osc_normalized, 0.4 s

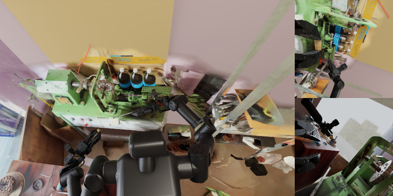R 418 82 292, -16 97 -17, 66 -2 -75, 33. L 308 324 277, 76 -65 5, -62 -71 32, 25. Camera -102 -10 1449, 48 -1 -87, -7 -100 -2

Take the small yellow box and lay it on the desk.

[0.193, -0.033, -0.081, -0.271, -0.660, 0.278, 0.16, -0.253, 0.620, -0.185, -0.007, 0.500, 0.551, 0.58]
